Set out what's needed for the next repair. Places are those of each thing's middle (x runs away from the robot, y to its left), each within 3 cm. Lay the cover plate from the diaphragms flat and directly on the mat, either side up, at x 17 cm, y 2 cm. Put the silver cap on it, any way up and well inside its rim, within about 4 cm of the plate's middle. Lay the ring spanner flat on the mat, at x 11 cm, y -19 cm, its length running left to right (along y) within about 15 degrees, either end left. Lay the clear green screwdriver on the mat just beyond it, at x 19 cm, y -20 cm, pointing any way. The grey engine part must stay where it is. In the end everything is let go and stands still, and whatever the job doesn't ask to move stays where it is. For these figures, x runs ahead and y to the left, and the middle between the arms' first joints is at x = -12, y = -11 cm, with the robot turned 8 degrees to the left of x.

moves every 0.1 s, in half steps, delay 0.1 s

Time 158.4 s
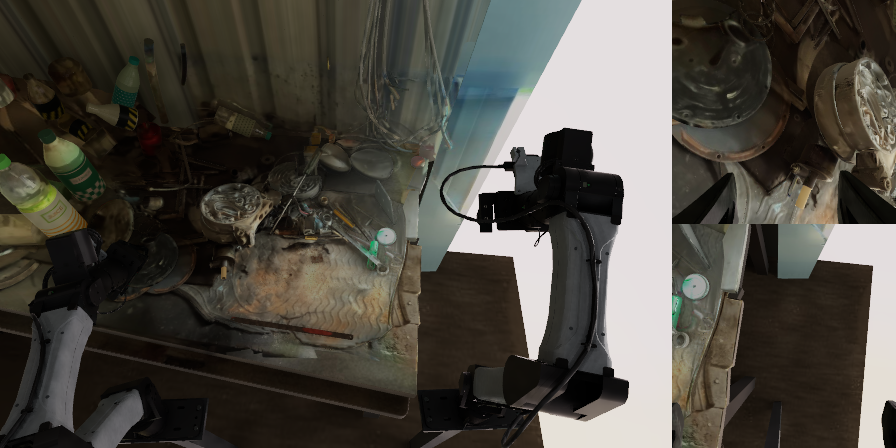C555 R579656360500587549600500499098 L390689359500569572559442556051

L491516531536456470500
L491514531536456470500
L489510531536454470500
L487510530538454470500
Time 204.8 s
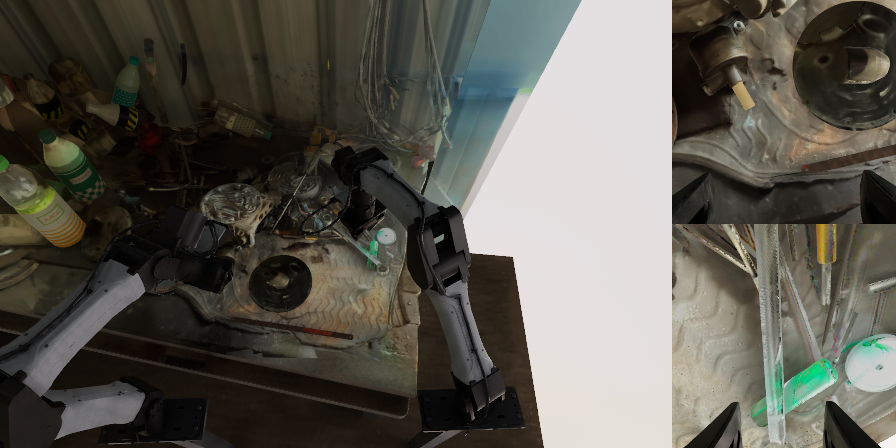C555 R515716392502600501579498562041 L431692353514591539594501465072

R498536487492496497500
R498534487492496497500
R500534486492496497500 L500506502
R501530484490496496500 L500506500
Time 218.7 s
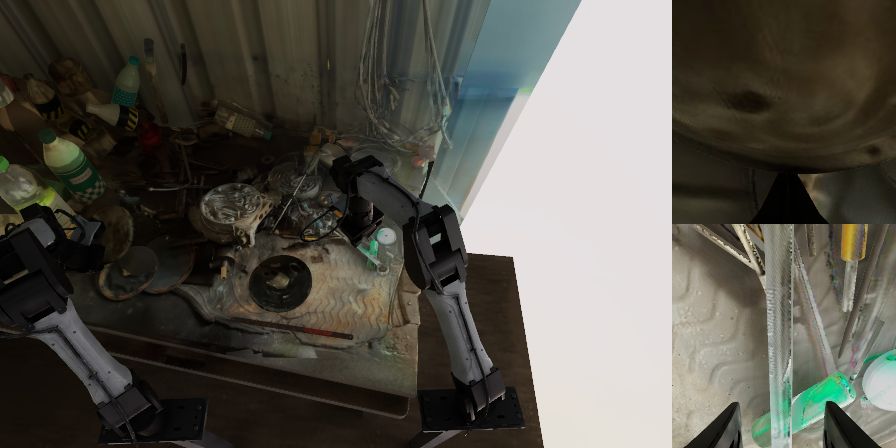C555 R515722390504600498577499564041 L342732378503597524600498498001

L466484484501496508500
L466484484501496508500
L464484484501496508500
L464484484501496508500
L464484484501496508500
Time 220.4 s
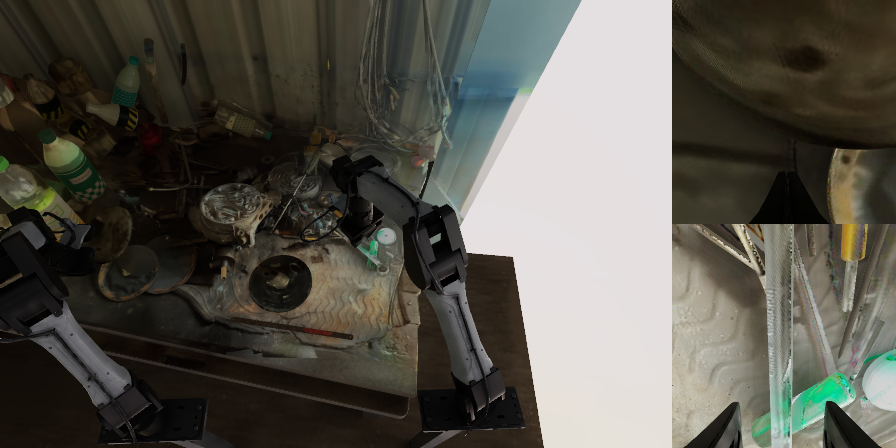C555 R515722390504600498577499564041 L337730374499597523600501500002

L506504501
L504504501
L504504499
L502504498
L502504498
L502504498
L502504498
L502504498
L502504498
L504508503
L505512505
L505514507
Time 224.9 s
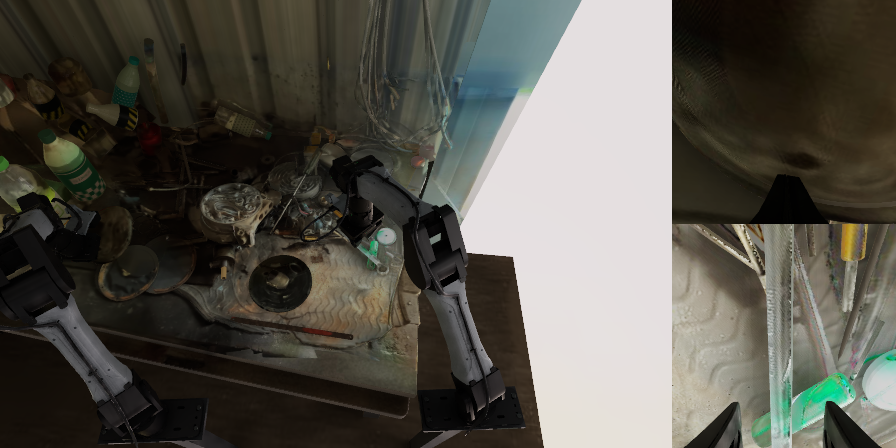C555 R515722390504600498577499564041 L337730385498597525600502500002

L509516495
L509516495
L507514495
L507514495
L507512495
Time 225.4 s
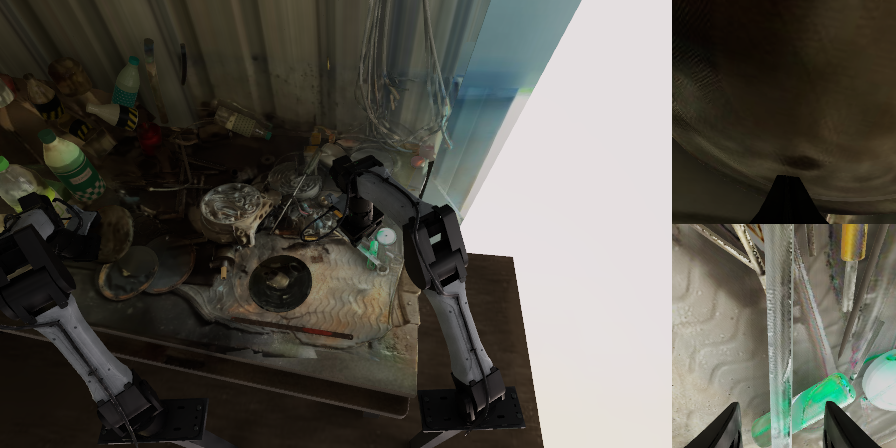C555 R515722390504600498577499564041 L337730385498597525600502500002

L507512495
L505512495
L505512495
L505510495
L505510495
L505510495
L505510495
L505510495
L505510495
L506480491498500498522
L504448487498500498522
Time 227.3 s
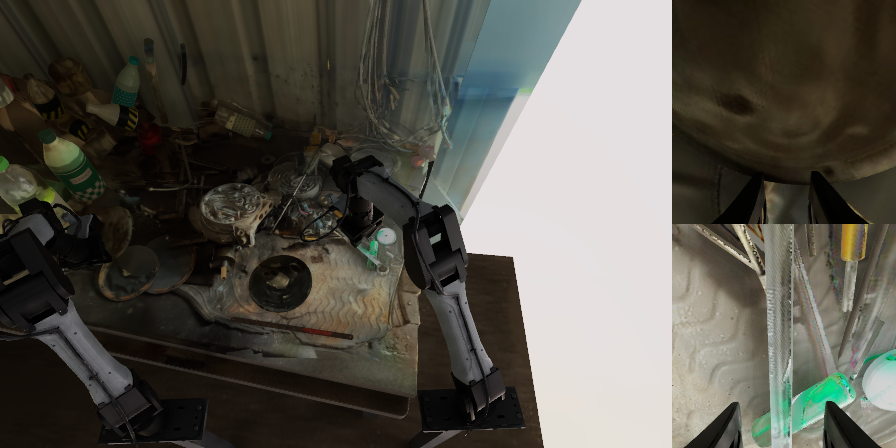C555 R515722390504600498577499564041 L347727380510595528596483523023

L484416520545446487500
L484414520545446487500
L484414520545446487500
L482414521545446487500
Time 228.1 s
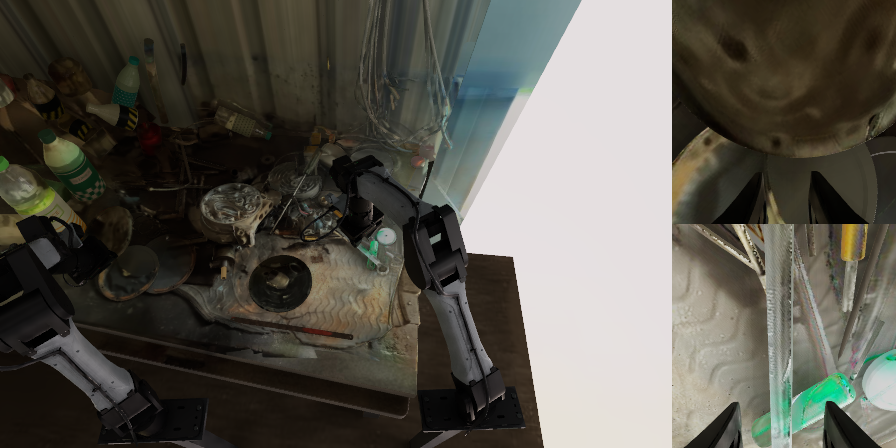C555 R515722390504600498577499564041 L354723378510585552568456559023

L480412521546446490500
L480412523546448490500
L478416523546448490500
L482418523546448492500
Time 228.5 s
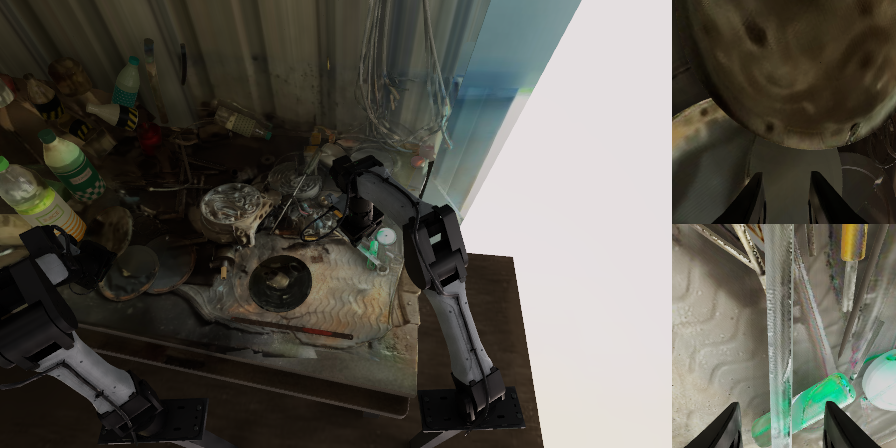C555 R515722390504600498577499564041 L355721377503578563545443569023

L482422523546448492500
L478424525546446494500
L474426524546444494500
L472426524548442494500
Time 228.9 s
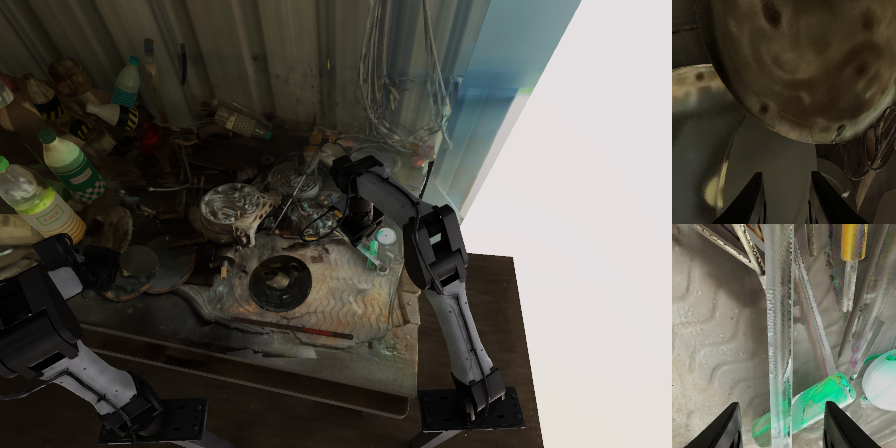C555 R515722390504600498577499564041 L359721378496571570521432570023

L470428523548442494500
L468430523548442494500
L466430523550442494500
L466436521550442494500
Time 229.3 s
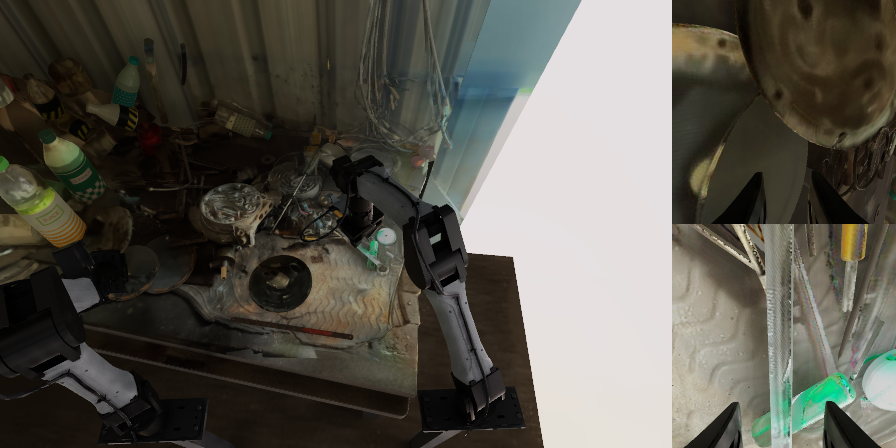C555 R515722390504600498577499564041 L362723378485565574497425566023

L466442519548440492500
L467450517546440490500
L465456514544442489500
L465458512544444491500
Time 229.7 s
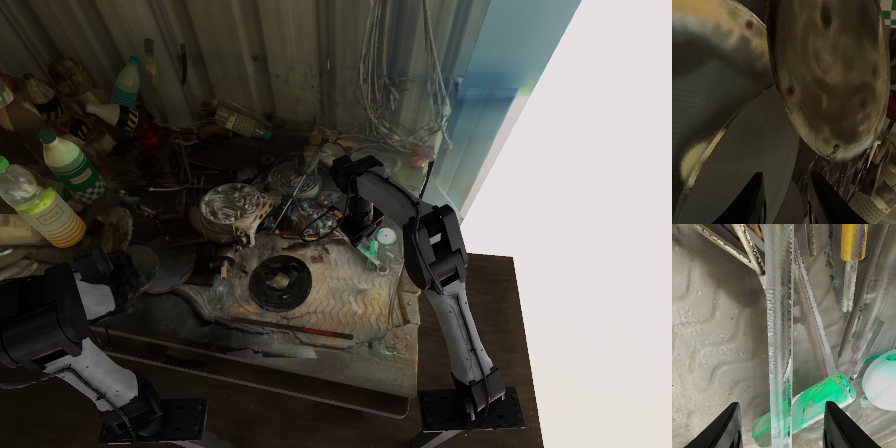C555 R515722390504600498577499564041 L363724379473559576476419554023

L461460512539456499500
L461456512532468503500
L461454512529478507500
L464454510525484510500
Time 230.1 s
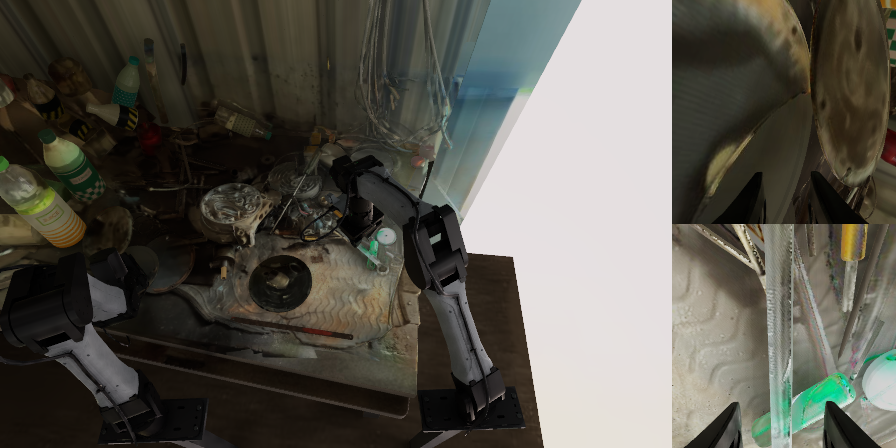C555 R515722390504600498577499564041 L362727380463555575463417542023

L470462509521488510500
L472466507519490509500
L475468506517490509500
L477468504515492509500
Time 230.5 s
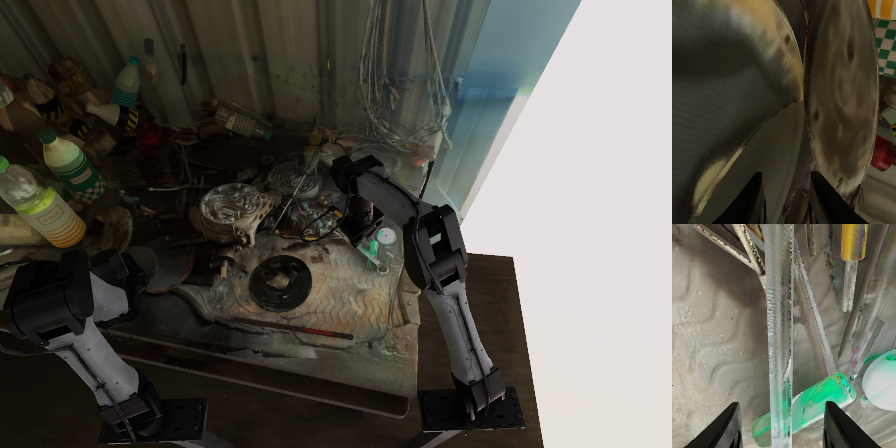C555 R515722390504600498577499564041 L361728381461551576462415537023

L478468500511492508500
L480468501511492508500
L480468499509492508500
L480468499509492508500
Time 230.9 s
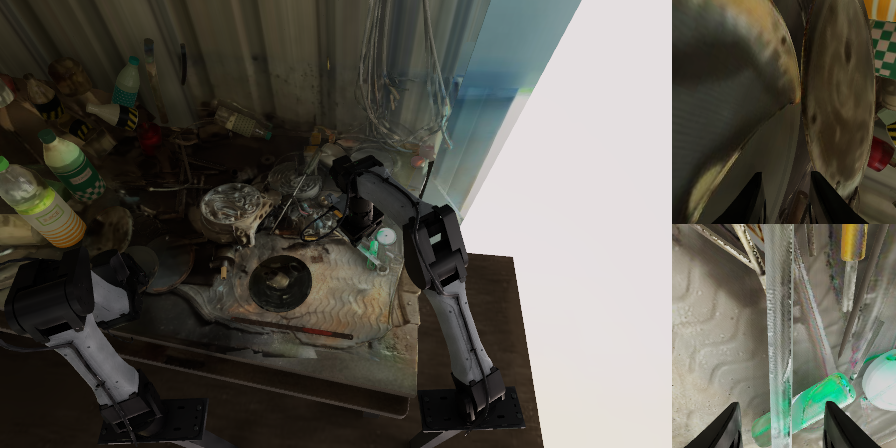C555 R515722390504600498577499564041 L361728382460550577463415536023

L482470499509494506500
L486470502509496506500
L489472504509498506500
L489474504508498503500
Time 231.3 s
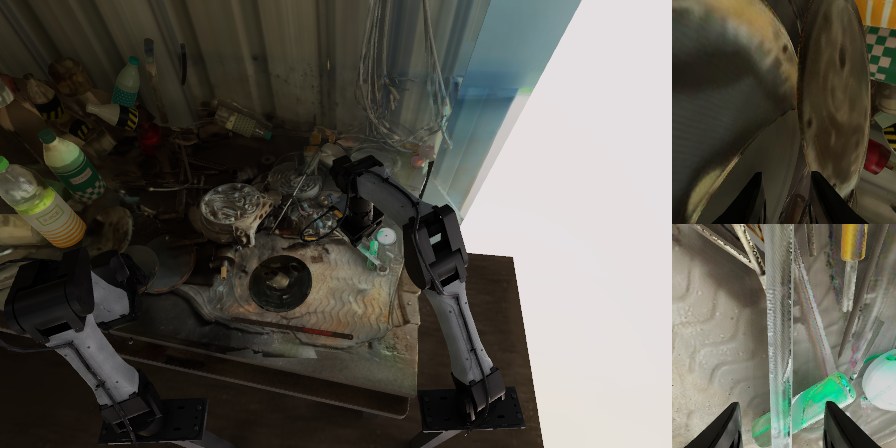C555 R515722390504600498577499564041 L360727381458549577463414535023

L491478505506498503500
L495488503
L498496502
hold
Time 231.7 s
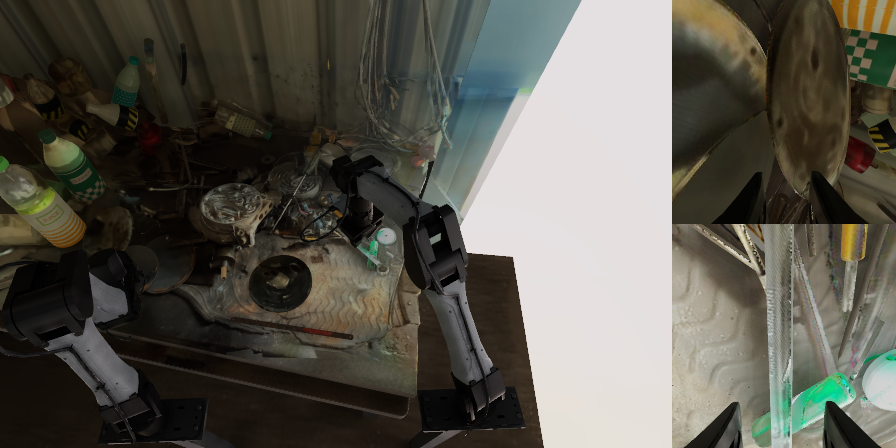C555 R515722390504600498577499564041 L359724382456546578464412532023

hold
L504510511
L509518518
L509518520
L503518521
L501514520
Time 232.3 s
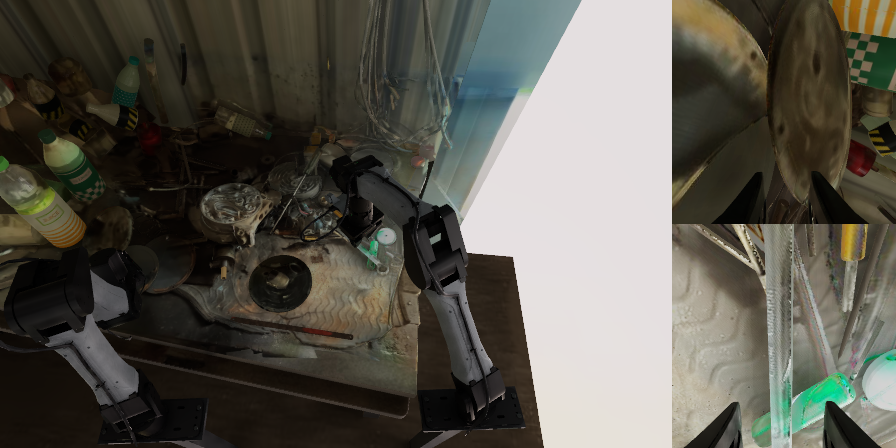C555 R515722390504600498577499564041 L358725383455546577464412531023

L501510518
L501514518
L499516516
L497516518
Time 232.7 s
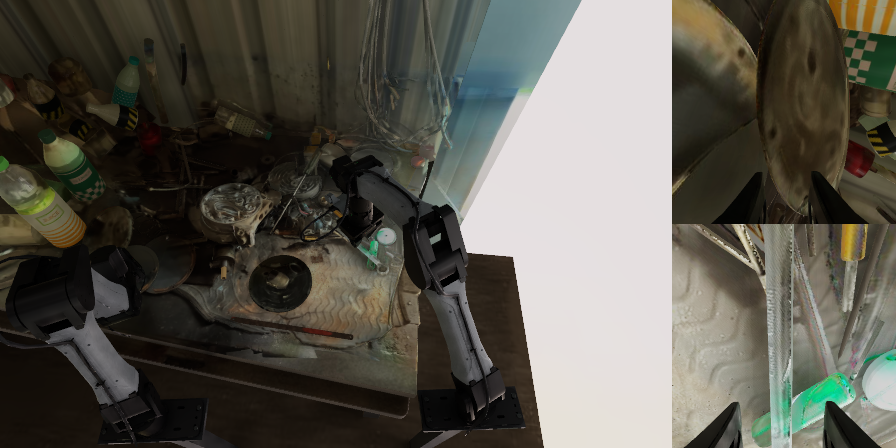C555 R515722390504600498577499564041 L357725385455545577465412530023

L499516518
L501518516
L502518513496504497500
L505518509496504497500
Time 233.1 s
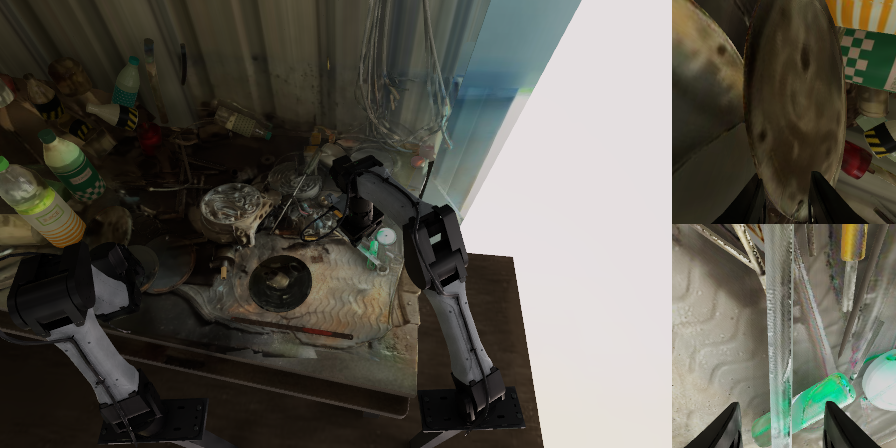C555 R515722390504600498577499564041 L356724387455544578465411530023

L505518507496504497500
L505518507496504497500
L505518505496504497500
L505518505496504497500
L506514503
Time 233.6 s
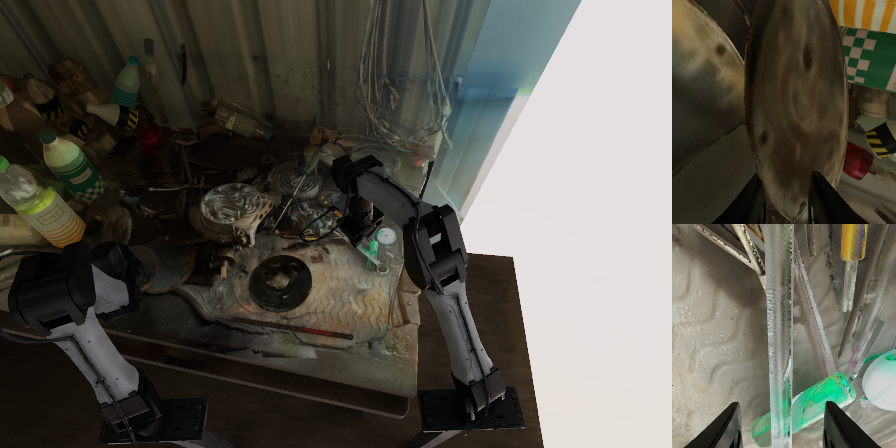C555 R515722390504600498577499564041 L356725388455544578465411530023

L504508503
hold
hold
hold
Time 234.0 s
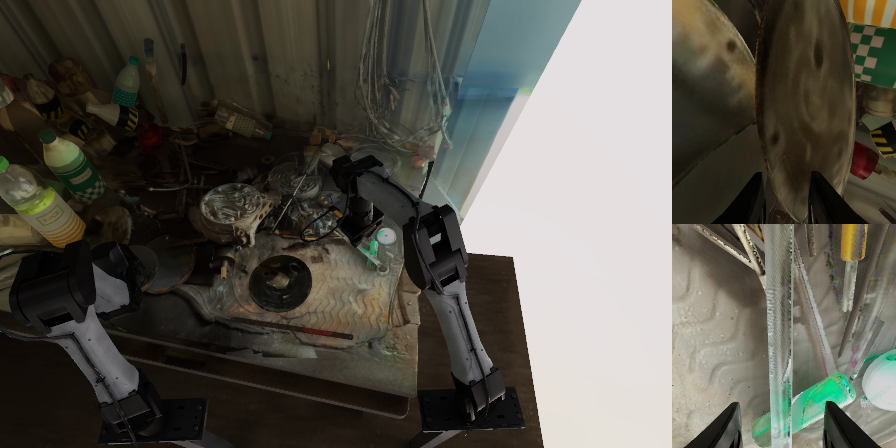C555 R515722390504600498577499564041 L357726388456545578464412531023

hold
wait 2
L500502500498500500482
L500502498498500500482
L500502498498500500493
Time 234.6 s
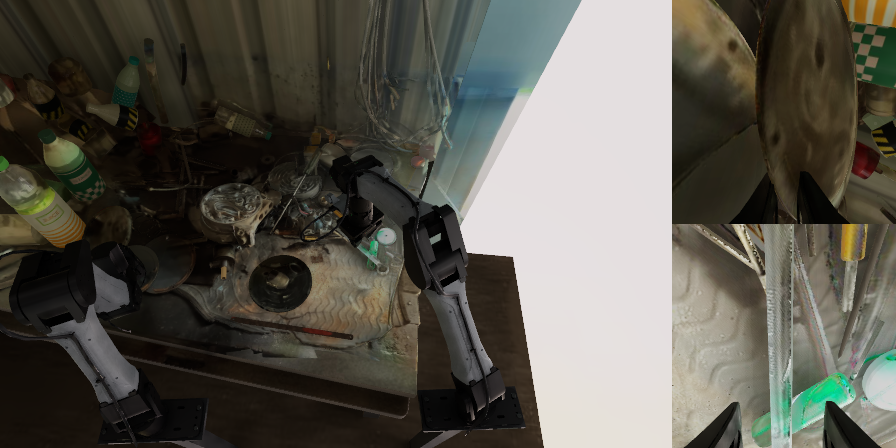C555 R515722390504600498577499564041 L356726388456544578465411530012

L507510497
L507512497494502499500
L507512495494502499500
L505512495494502499500
L505512495494502499500
L505512495494502499500
L505512495494502499500
L503512494494502499500
L503510494
L503510496
L505508497
L505508497
L505508497
L503508496
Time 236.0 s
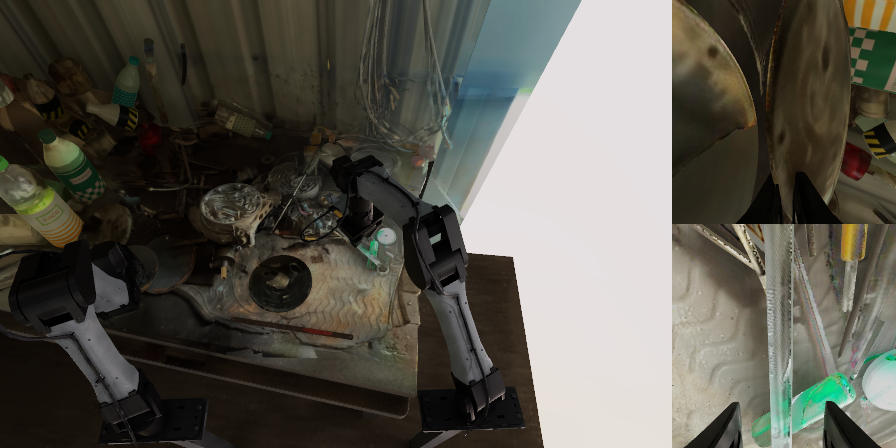C555 R515722390504600498577499564041 L356725388455543578465411529009

L503508496
L503508496
L505508497
L505508497
L503508496
L504504499
L504500501
L505500507
L504498515
L505498521
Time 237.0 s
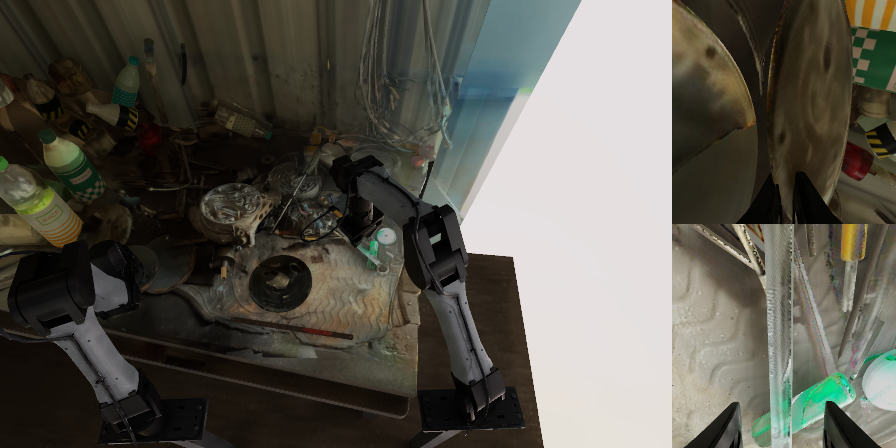C555 R515722390504600498577499564041 L356725389456544578465411530009

L504500523
L506502523
L506506523
L508508524
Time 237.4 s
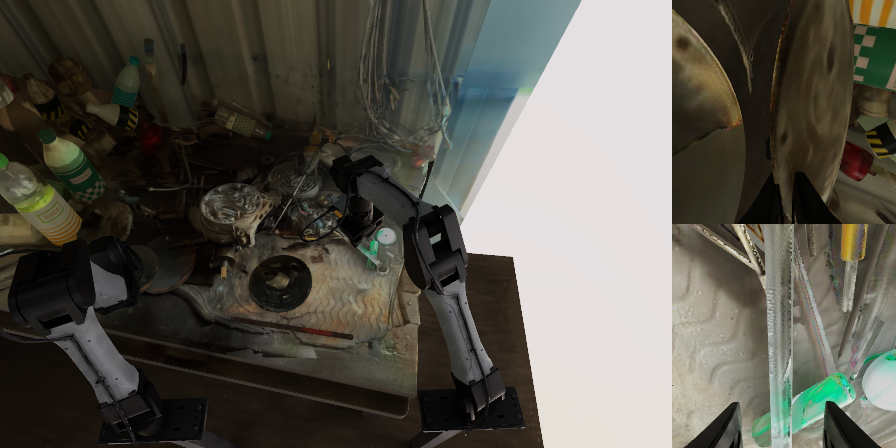C555 R515722390504600498577499564041 L355724391456545578465412531009

L507510519
L506512513
L507514507
L507514507
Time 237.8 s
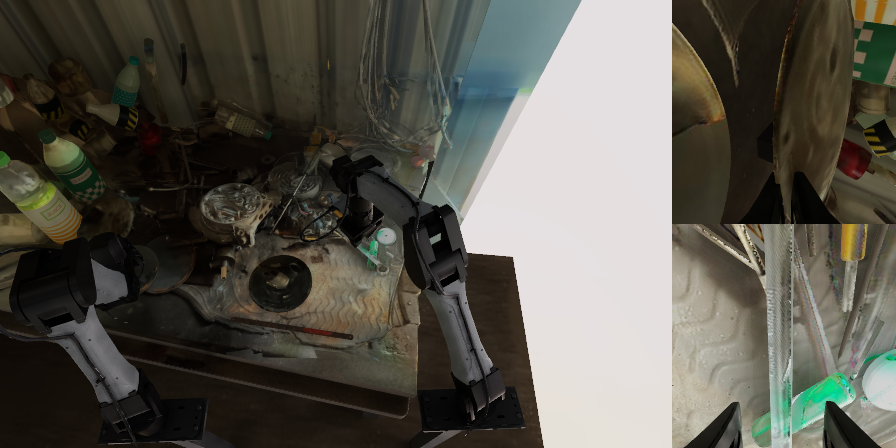C555 R515722390504600498577499564041 L355723393456544579465411530008

L507514507
L507516505
L507516505
L506514503
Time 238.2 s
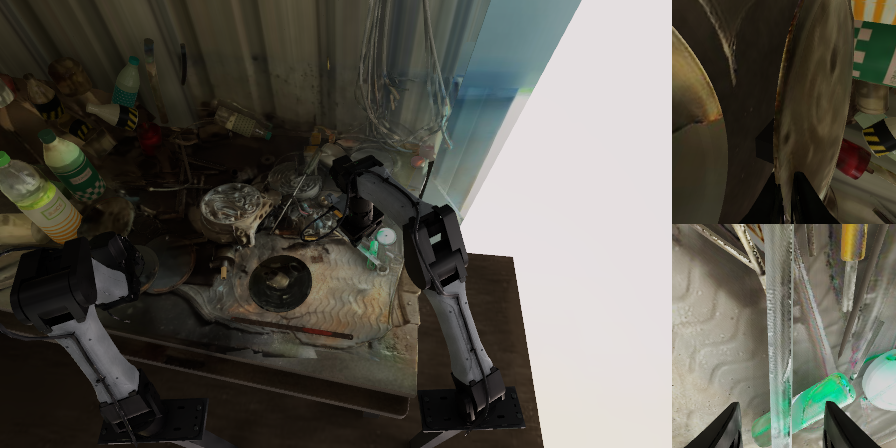C555 R515722390504600498577499564041 L355723394456543579466411530008

L504516499
L505516497
L505516497
L505516497
L505516497
L505516497
L505516497496498497515
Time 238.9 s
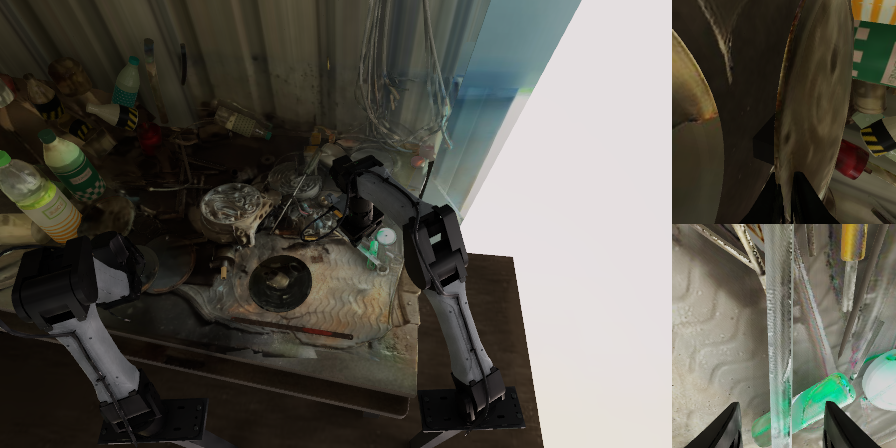C555 R515722390504600498577499564041 L355723394455542579466411529008

L505516497496498497515
L502506498500498498510
L491474507512496500500
L491476507512496500500
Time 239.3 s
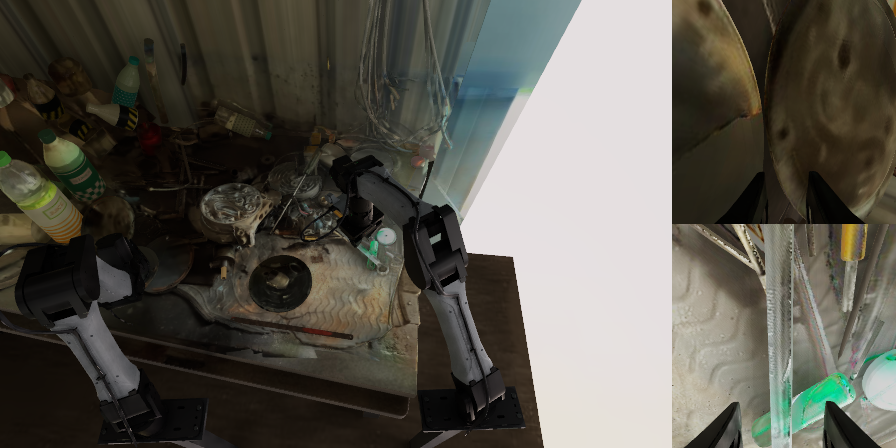C555 R515722390504600498577499564041 L358729393457549576465414536021

L491476507512496500500
L491476507512496500500
L493476507510496500500
L496476499510496502500
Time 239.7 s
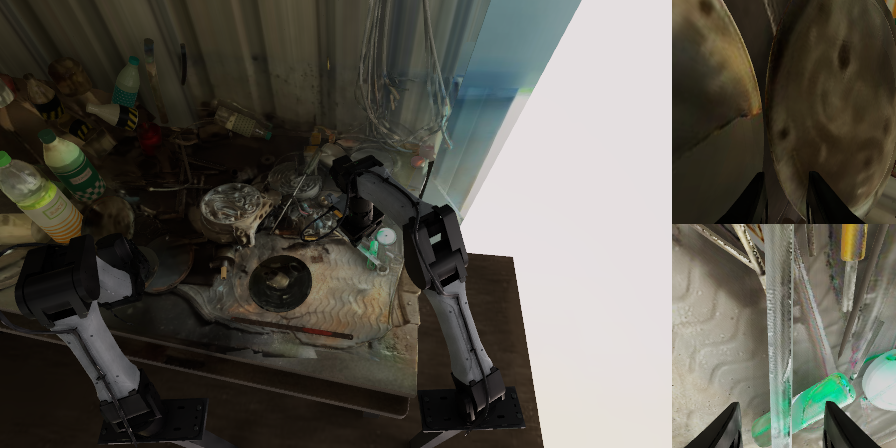C555 R515722390504600498577499564041 L357728393457549576464414535021

L501476492508498501500
L504476487508498503500
L509478485506498503500
L508476489506500503500
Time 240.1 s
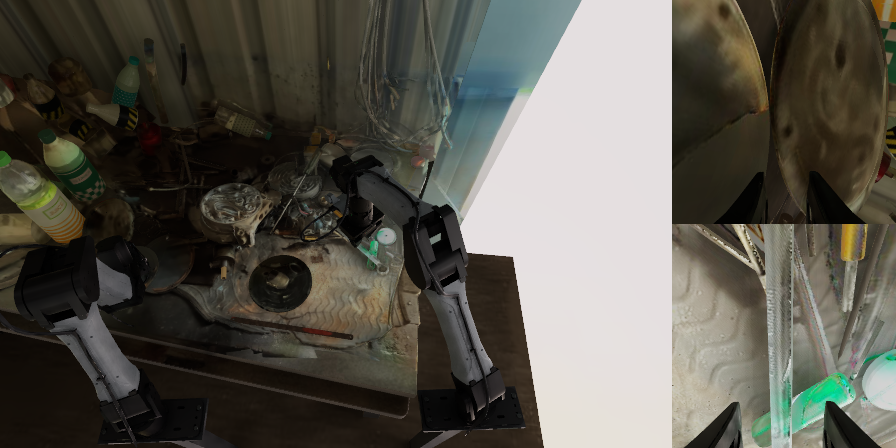C555 R515722390504600498577499564041 L358728391457548577463413533022

L510476491506500503500
L510476491506500503500
L510474491505500505500
L507474497505500505500
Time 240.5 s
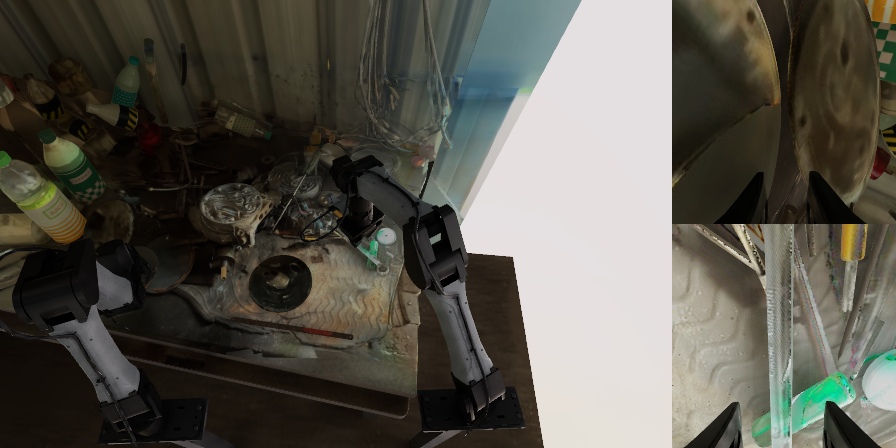C555 R515722390504600498577499564041 L360728388457548577463414534022

L504474503505500505500
L499476506505500505500
L499476506505500505500
L499474506505500505500
L499476506505498505500
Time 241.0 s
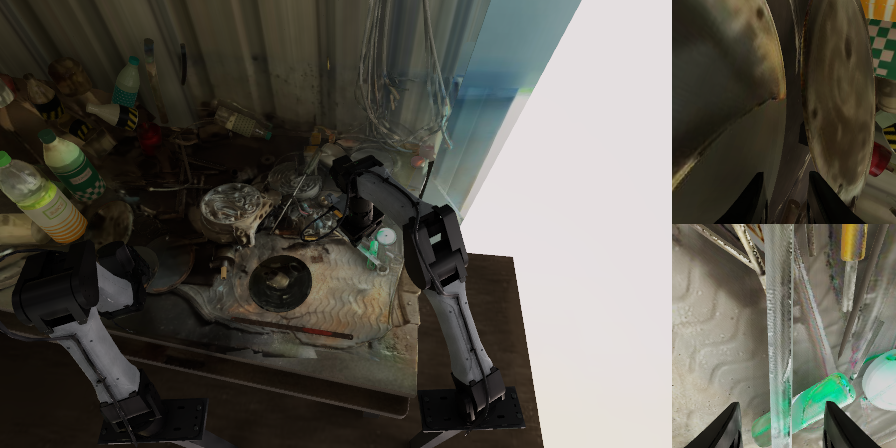C555 R515722390504600498577499564041 L360728387458549577463414534022

L499476506505498505500
L497480506505498505500
L493484505506498503500
L491488503506498503500
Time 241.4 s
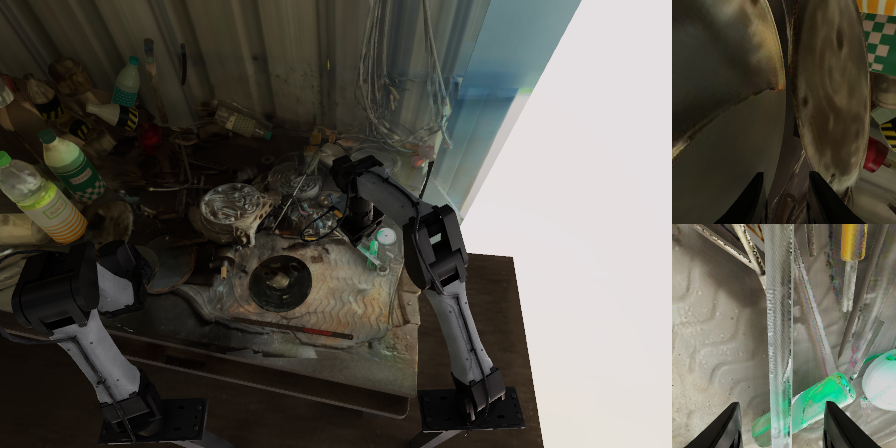C555 R515722390504600498577499564041 L361726388458548577463413534022

L493490503
L493490503
L495492503
L498494502
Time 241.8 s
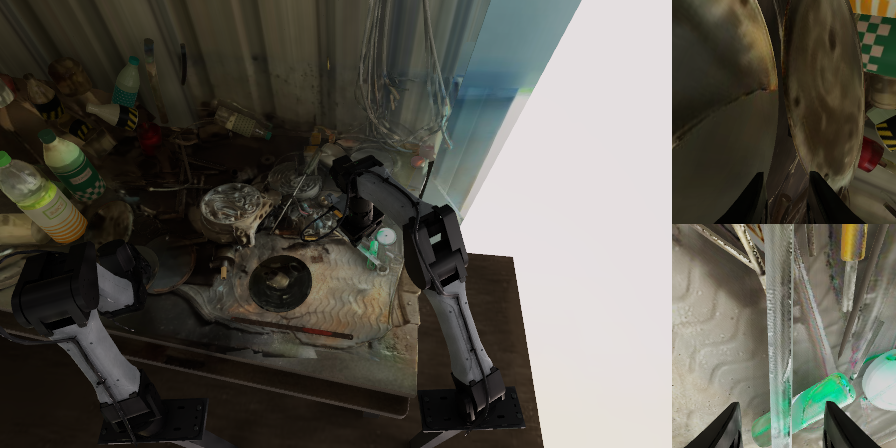C555 R515722390504600498577499564041 L361725388457546577464413532022

hold
hold
hold
hold
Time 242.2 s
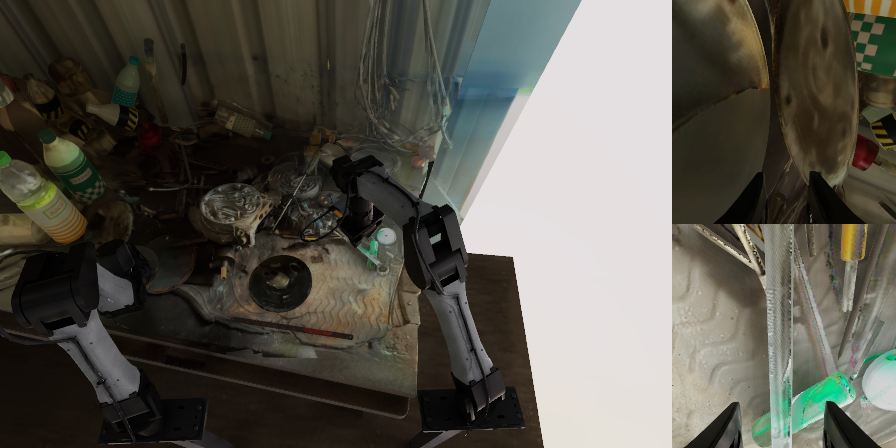C555 R515722390504600498577499564041 L361725388457545578464412531022

hold
R500518498 L506474491
R501534496498502500500 L514446480496500499500
R501538496 L514440480
R498538500 L512436480489500494500
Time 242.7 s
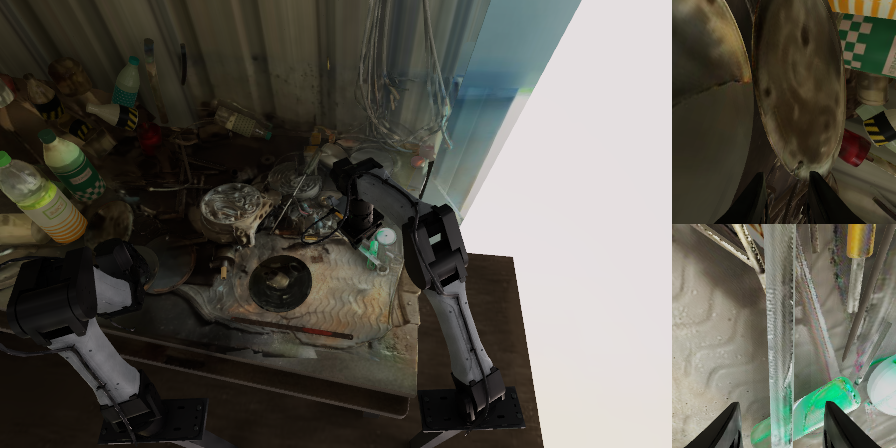C555 R515724389504600497577499564041 L361718387456543579465411529022

R498538502 L516458478476500486500
R498542500 L516466476469500482500
R498534500 L515476486474500485500
R498524502 L515490484474502483500
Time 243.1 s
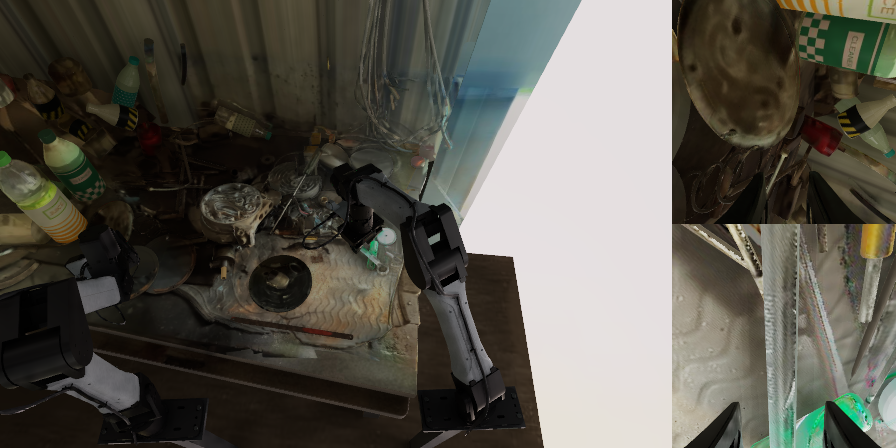C555 R515728389504600497577499564041 L362704385456545578464412531022

R498520500 L518506481470502483500
R500518498 L517498485474502483500
R501518496 L514484490482500485500
R501518496 L514484492486500487500
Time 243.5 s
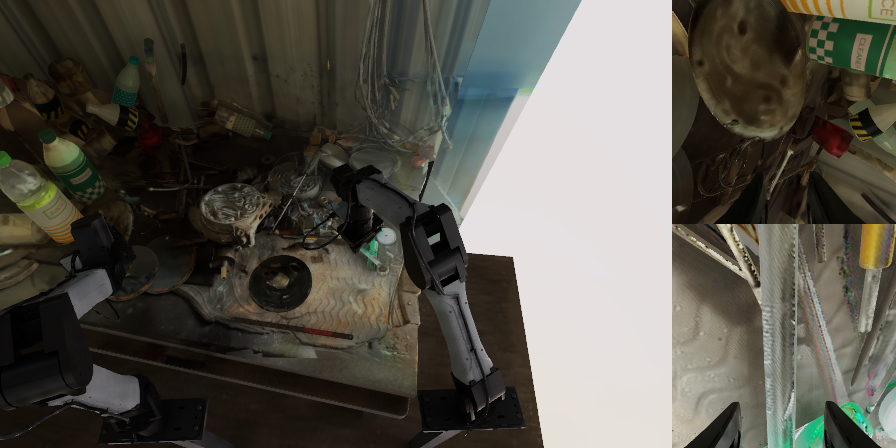C555 R515729390503600498577498564041 L363701383458555573460417539022

R501516496 L514490492488502488500
R501516494 L514492492488502488500
R501514496 L513488496490502490500
R501514496 L511482498491502490500
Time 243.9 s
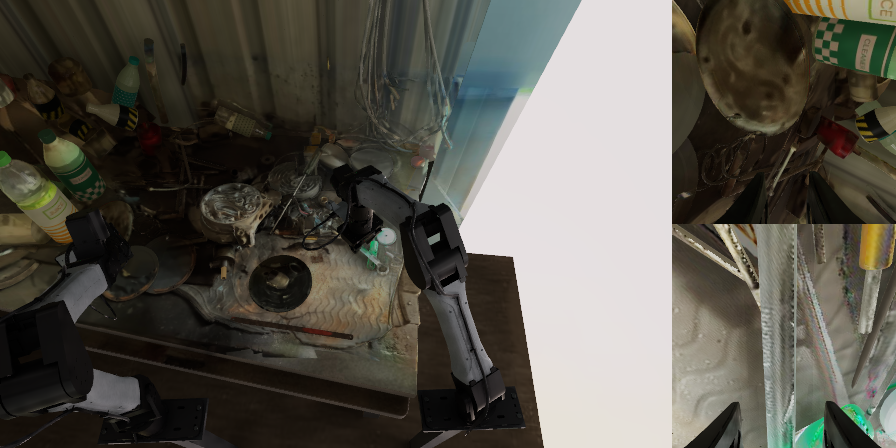C555 R515729390503600498578498563041 L363699382460559570458420543022

R501512496 L510482500493500491500
R500508498 L510488500495500491500
L508494499497500491500
L508496501497502493500
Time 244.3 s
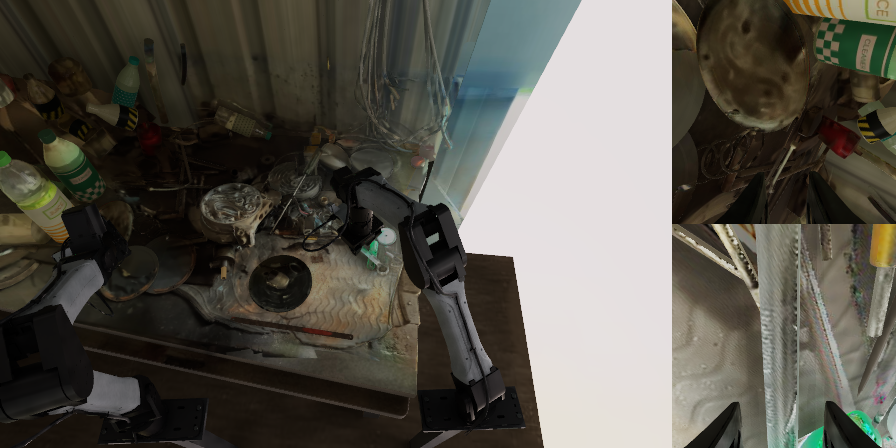C555 R515731389504600497578499563041 L363697382461562568457422545022

L508494503499502494500
L507492505
L505492505
L504494503
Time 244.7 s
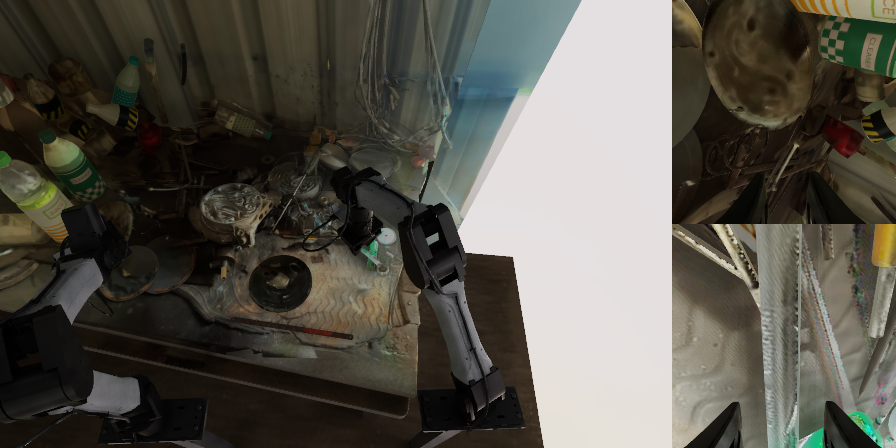C555 R515731389504600497578499563041 L364697382462563568455423546022

hold
hold
hold
hold
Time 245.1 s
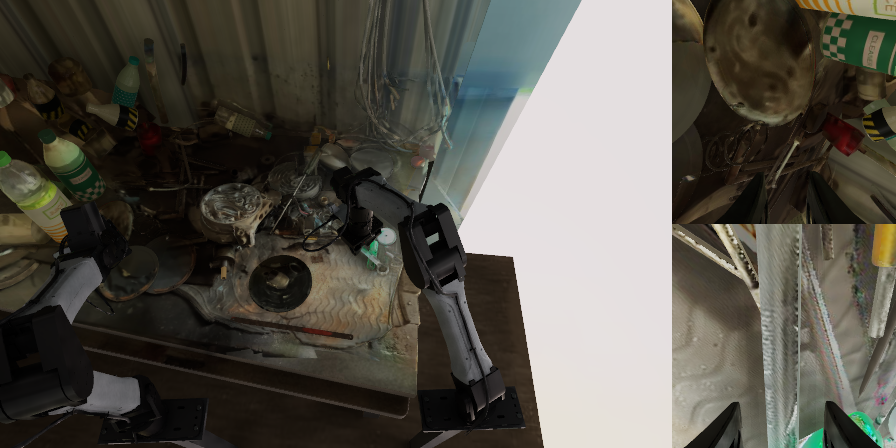C555 R515731389504600497578499563041 L364696382463564568454424547022

R500498500500500500467
R500498500500500500467
R500498500500500500483
hold
